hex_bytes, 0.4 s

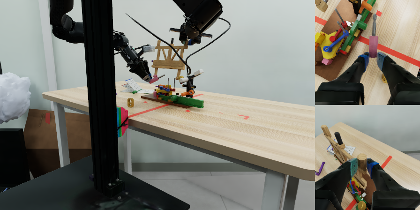R 122 -22 974, -10 42 90, 99 15 4, 15. L -33 124 888, 62 75 -23, -28 -5 -96, 14. Camera 230, 0 25 97, 100 0 0

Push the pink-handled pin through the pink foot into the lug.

78583B87F7F078D8A0FFF80480480280580C7DCFFF
